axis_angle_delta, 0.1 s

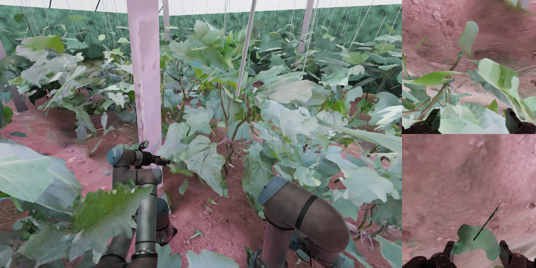R 370 -139 98, 30 66 -69, -53 72 45, 63. L 149 435 420, 86 -17 -48, 13 98 -11, 88. Camera -542 -281 1079, 74 50 -45, 56 -83 0

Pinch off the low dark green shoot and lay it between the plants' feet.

right position: -0.5 0.4 -0.2; rotation: 0.11 0.24 0.96 0.7; gripper: 6.3
